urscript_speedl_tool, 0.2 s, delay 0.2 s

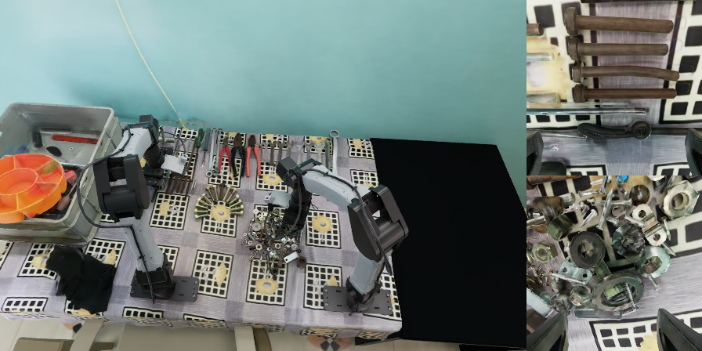R 108 912 389, -8 98 -18, 32 19 93, 61. L -347 919 572, -2 100 4, -11 4 -99, 98. Camera 977, 1 85 53, 100 -1 0

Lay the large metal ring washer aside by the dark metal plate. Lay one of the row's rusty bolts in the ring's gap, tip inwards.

speedl(in_tool([0.001, -0.001, 0.002, 0.01, -0.01, -0.01]), a=5) # right
rq_move(96) # right
speedl(in_tool([0.001, -0.005, -0.004, -0.02, 0.00, -0.01]), a=5) # left
rq_move(0) # left
